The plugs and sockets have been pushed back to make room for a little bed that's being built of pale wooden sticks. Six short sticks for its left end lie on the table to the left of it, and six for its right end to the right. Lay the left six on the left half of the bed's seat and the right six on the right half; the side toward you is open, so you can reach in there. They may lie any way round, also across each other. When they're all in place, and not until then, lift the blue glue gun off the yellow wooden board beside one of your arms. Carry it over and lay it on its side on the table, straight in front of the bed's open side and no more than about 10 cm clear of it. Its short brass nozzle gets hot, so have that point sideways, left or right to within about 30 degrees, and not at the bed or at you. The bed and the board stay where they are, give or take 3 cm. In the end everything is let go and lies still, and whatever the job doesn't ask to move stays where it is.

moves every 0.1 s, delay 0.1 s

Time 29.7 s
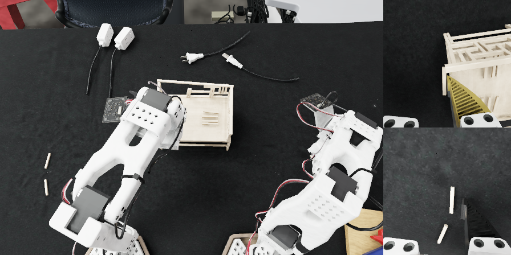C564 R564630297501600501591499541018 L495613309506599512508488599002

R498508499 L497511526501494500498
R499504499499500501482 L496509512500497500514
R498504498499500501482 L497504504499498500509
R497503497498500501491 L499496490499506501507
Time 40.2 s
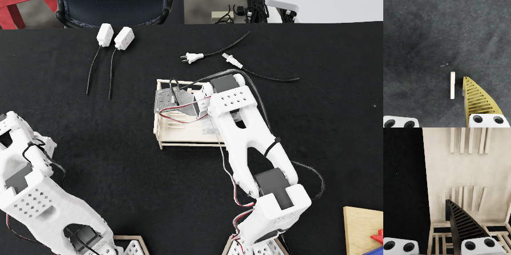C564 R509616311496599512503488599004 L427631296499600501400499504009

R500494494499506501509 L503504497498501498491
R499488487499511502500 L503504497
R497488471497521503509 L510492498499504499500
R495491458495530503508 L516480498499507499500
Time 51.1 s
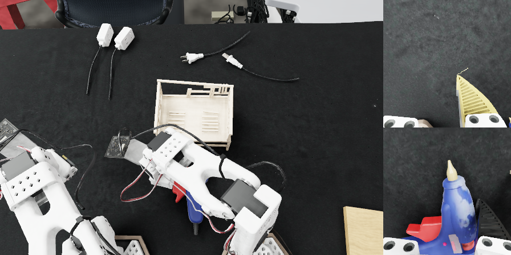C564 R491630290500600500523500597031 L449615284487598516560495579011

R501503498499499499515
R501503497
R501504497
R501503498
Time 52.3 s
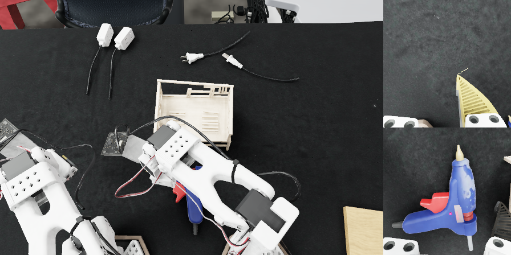C564 R496618289499600501521499598047 L449615284487598516560495579011

R560493501505502502500
R562498501505502500500
R558498502506502499500
R549498502506503498500
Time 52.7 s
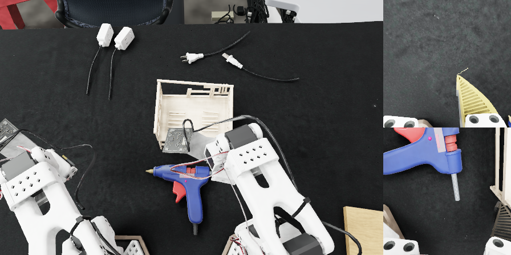C564 R520615290498600509519492598047 L449615284487598516560495579011

R542499501504503497500
R530499501503502497500
R521499501502503498500
R511499500
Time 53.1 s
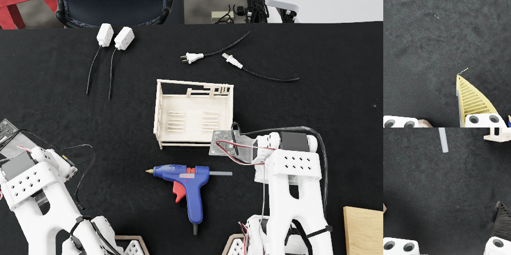C564 R533615290502599512521488597047 L449615284487598516560495579011

R504499500
hold
hold
hold
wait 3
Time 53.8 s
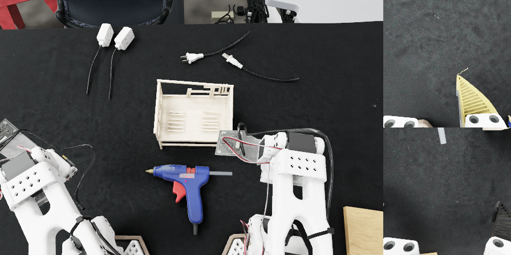C564 R534615290502599512522488597047 L449615284487598516560495579011

hold
hold
hold
hold
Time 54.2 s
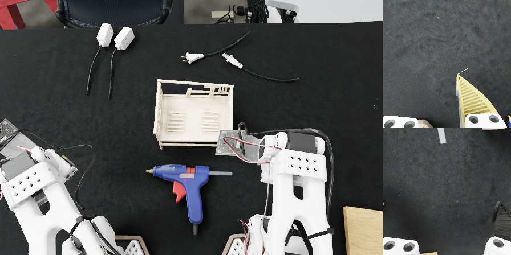C564 R534615290502599512522488597047 L449615284487598516560495579011

hold
hold
hold
hold
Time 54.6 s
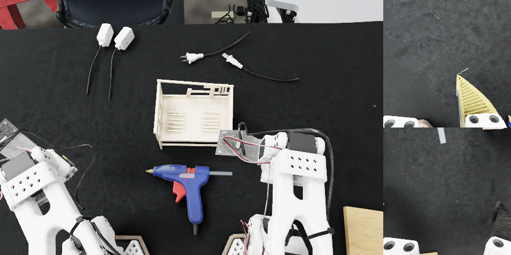C564 R534615290502599512522488597047 L449615284487598516560495579011

done
